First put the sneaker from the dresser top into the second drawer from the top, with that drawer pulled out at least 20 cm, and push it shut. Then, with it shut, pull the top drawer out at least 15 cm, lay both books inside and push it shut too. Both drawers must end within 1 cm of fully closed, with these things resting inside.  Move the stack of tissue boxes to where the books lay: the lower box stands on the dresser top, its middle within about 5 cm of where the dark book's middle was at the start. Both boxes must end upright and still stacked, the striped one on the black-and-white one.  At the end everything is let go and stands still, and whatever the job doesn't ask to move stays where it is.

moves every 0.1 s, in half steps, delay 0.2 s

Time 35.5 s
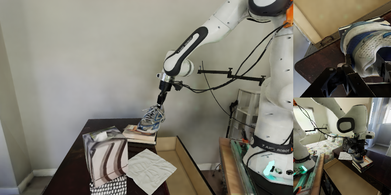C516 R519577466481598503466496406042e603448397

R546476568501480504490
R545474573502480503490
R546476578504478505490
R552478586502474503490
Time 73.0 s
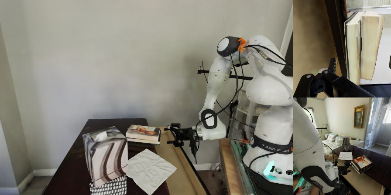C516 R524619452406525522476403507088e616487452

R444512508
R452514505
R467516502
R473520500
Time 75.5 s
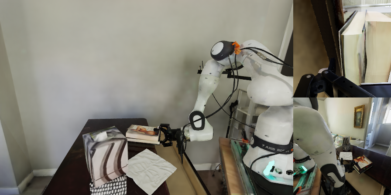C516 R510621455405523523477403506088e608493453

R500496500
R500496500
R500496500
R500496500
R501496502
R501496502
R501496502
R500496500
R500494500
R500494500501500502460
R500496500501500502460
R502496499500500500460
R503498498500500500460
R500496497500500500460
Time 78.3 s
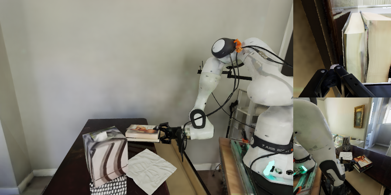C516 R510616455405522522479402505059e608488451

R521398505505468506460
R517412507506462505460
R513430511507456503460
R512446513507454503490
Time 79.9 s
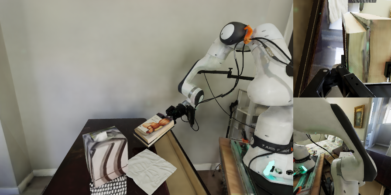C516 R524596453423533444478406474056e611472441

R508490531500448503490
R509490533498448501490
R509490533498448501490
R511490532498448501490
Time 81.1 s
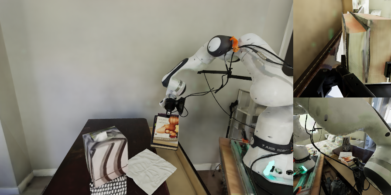C516 R532595456481542411497409458056e599486447

R510494527496468498490
R503496525496480501490
R499498523494490502490
R502496520492496503490
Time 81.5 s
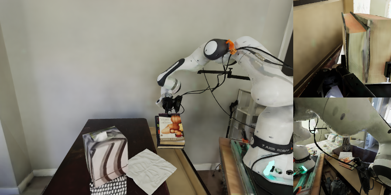C516 R534595457497544410501410456056e595490448

R504494519492498503490
R504492519492498503490
R501492519494498505490
R497492517
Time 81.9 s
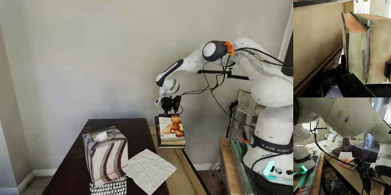C516 R534595457500543410502410457056e594492448

R496494515
R495494511
R498494504
R499496498
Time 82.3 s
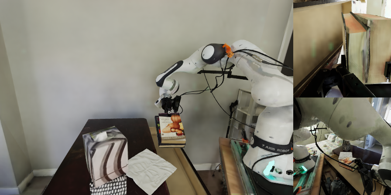C516 R534595460500541409503409459056e594495450

R499496496
R499498496
R499498496
R499498496
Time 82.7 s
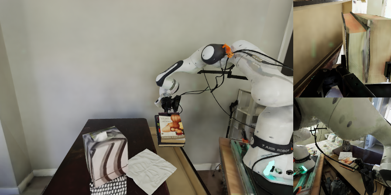C516 R534594460499541409504409459056e594495450

R502500496
hold
R502500496
R502500496
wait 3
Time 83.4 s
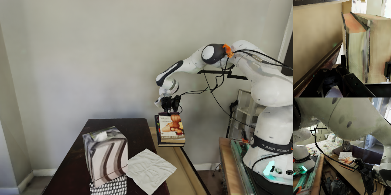C516 R534594460499541409504409459056e594495450

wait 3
R498520501
R498542501500498497490
R496562501
R493578500
R490584500
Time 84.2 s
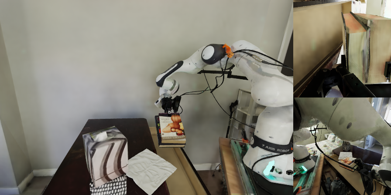C516 R535596459500540408504409460056e594496450

R487584499502498499490
R486582498
R486578495506496501490
R488580487506496501490
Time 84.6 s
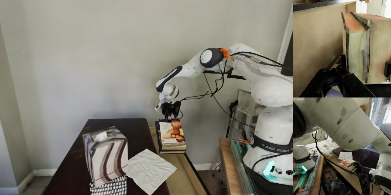C516 R535605457500540408502408460056e593501452

R492580479
R496582474
R501578470
R504564475
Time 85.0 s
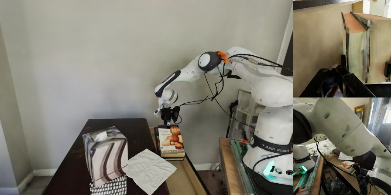C516 R534616454501541409502409459056e591506452

R505556479
R504550485
R505546489
R505542489
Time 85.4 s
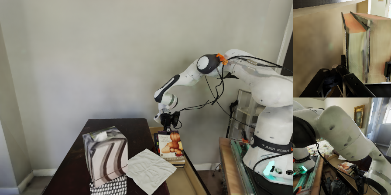C516 R534622450500541409503409459056e590509452

R504540492
R505538494
R505538494
R506538495
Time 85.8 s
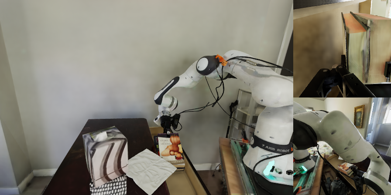C516 R534626449500541409503409459056e590511453

R505538496
R506534498
R504528499
R504524502
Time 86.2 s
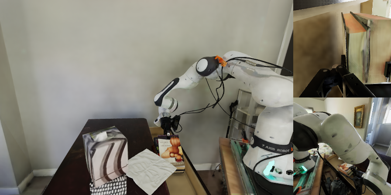C516 R534628448500541409503409459056e590512453

R504522502
R504522502
R504522502
R502518503
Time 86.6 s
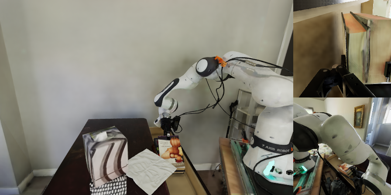C516 R534629448500541409503409459056e589513453

R500514503
R496508505
R496502505
R498502504
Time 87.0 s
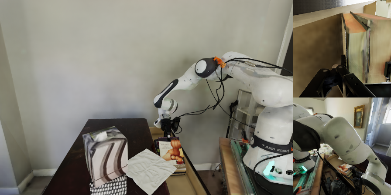C516 R535632447502542409503409458056e588514452

R498502504
R496502505503502500532
R495504506504504499532
R493516510510504500532
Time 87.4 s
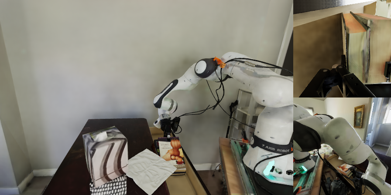C516 R535632447502542409503409458056e588514452

R492526513517506500525
R491536511523508498516
R493542510525508497506
R495540504526508496500
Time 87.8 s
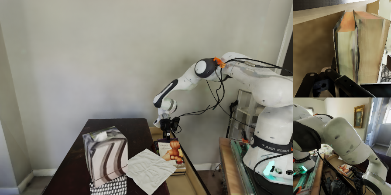C516 R534633449501545411503411455085e588514452

R498536501525508494500
R500536500528508495500
R502536499528510495500
R505538496528510495500
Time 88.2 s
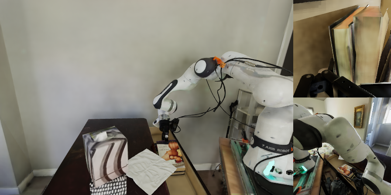C516 R531639452498554416502416446088e587513451

R506536495528510495500
R507530500523510494500
R509522506520510493500
R507512517515508494500
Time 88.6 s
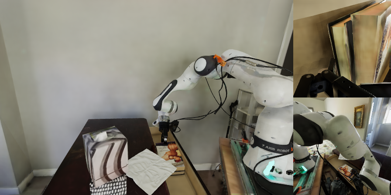C516 R530645454497564423500423436088e586510450

R507504527511508495500
R507486537509506496500
R503470542508506494500
R506436540506508495500
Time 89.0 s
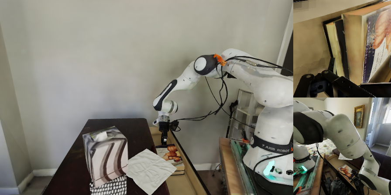C516 R530646457496567426499426433088e585509450

R513410535505512494500
R533392528505526494500
R553384519507538493500
R583412509507548490500
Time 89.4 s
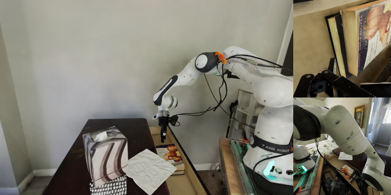C516 R529637464494569428497428431088e587503449

R604442504509552489500
R587476494509542491500
R587512491509538491500
R584536494510536490500
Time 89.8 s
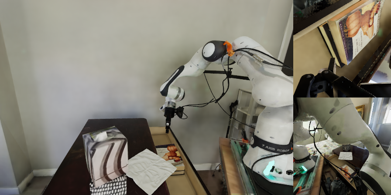C516 R536623470481570431483428432088e594490447

R586550497510536490500
R593554502511538492500
R595554505513538493500
R593548506511536495500
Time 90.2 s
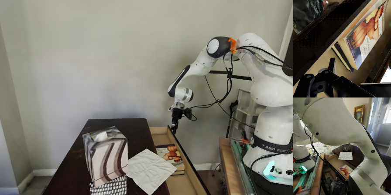C516 R547627471472572436469430435088e600485447

R574536501509526496500
R565530498509522496500
R555530497510520493500
R552530497510518493500
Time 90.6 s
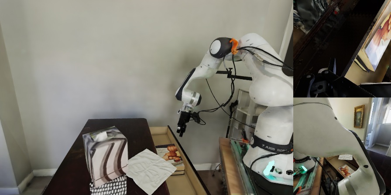C516 R558633474463573442459432440088e606485449

R548528495508516494500
R545524494508514494500
R541524495508512494500
R540524494508512494500
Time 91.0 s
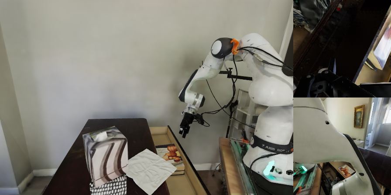C516 R563635475460574446454433442088e608485450

R536524491506510495500
R536524491506510495500
R536524491506510495500
R533524491506508495500
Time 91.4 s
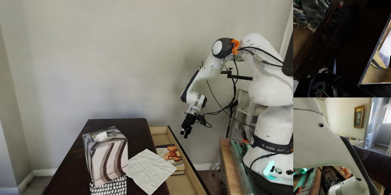C516 R566637476458575449451434444088e610485450

R529522489506506495500
R523520488506504495500
R521520488506504495500
R521520488506504495500
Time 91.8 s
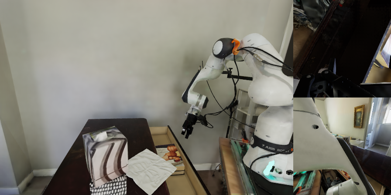C516 R567637477457575450450434445088e611485450

R521520488506504495500
R517516490505504496500
R511508495
R506502501
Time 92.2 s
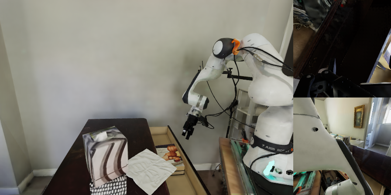C516 R569639475457576451448435444088e611485450

R498496504
R495494504
R497494502
R498494501
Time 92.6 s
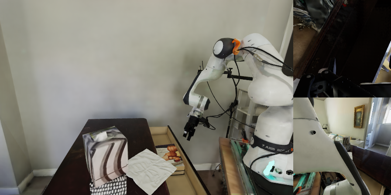C516 R570640475457577453447436444088e612485450

R498494501
R500496500
hold
hold
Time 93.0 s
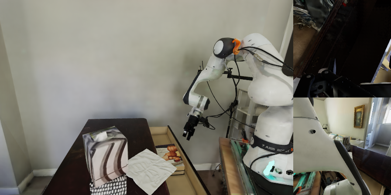C516 R570640475457577453447436444088e612485450

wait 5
R499528498502506499500
R498558497502514499500
R496584495503516498500
R491606491502518499500
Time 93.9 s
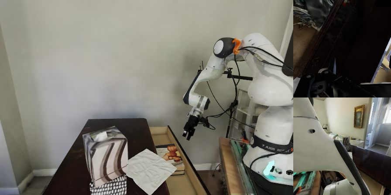C516 R570641475456577455445437445088e612486451

R487616492502520499500
R486596498503516500500
R476574505501512504500
R468552511500508507500
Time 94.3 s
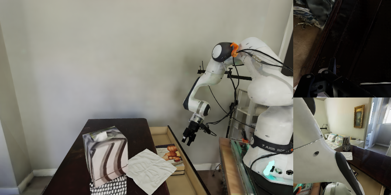C516 R569651472453578459440438450088e612491453

R461536514499508508500
R455530513499506508500
R449528507499506508500
R444528504497506510500
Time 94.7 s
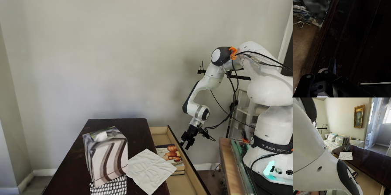C516 R565656471450577461439436454088e613497456

R428528500494508512500
R408528495493510515500
R388528492491510519500
R377528490490512520500
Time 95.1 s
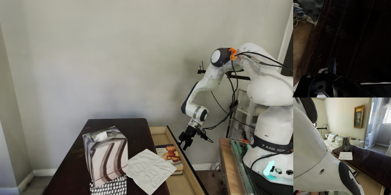C516 R560657471446575461439433457088e613499457

R375528491490512520500
R377528490490512520500
R380528491490514520500
R385528492488514518500
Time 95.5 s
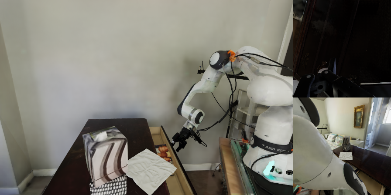C516 R546658468438568461443427463088e612504458

R387528493488514518500
R388528492488514518500
R394528493488514518500
R417528498492510513500
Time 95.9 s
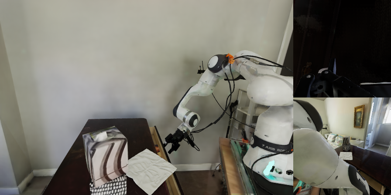C516 R531658465431561461447421470088e610510459

R427528501494508509500
R436526504496506505500
R444526504
R452526502
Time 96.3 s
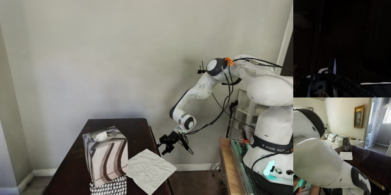C516 R521658464426555462451417475088e609516460

R454526501
R454526501
R456526500
R460526502
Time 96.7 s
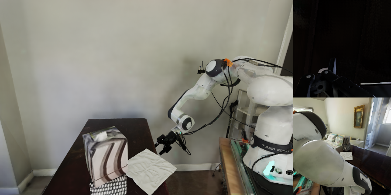C516 R516658464425554462452416475088e607518459

R461528501
R461528501
R460528499
R463528500
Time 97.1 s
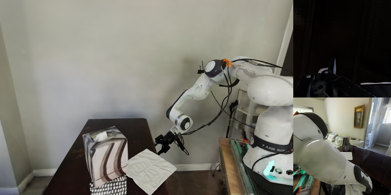C516 R513658463425554462452416474088e606518459

R468528501
R474528502
R477526502
R480526502
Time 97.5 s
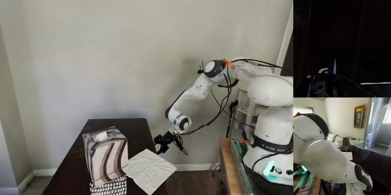C516 R511658463425554462452416475088e605519459

R481524501
R486520501
R486514498
R486510498
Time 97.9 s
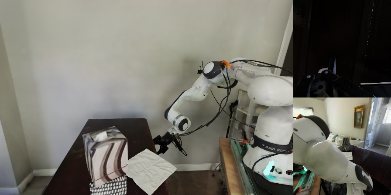C516 R510660464425554463451416476088e604521459

R488508497
R486508495
R486506495
R486506495
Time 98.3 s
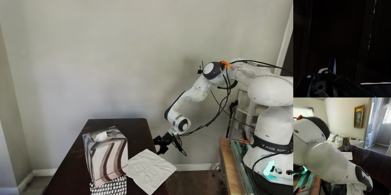C516 R510661464425554463451416476088e604521459

R513494498503500493473
R540480501505500486473
R567466504508502480476
R568462498506500481487
R583432489510496476500
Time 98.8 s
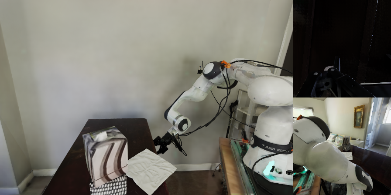C516 R511661465425557465449418476070e604520459

R598410481512494469500
R586380465516488464500
R569356448520482459500
R547338432523476456500
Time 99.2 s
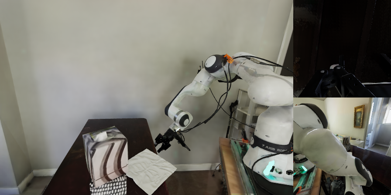C516 R517655466432566469441425472061e603509457

R540376439519478464500
R540374436520476463500
R546382434522474462500
R548378430524474461500
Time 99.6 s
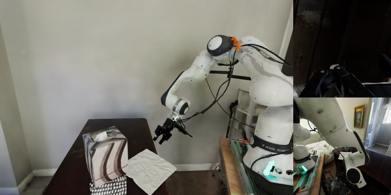C516 R517636460445578470433438460061e597486446

R538386413528472460500
R533396399531472461500
R533424395531474465500
R533448399529478469500
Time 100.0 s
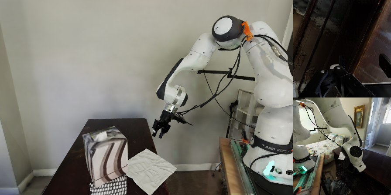C516 R515621449462589473430454445061e590469428

R536466410526480474500
R542482445519486482500
R538486450518486484500
R533486449520484483500
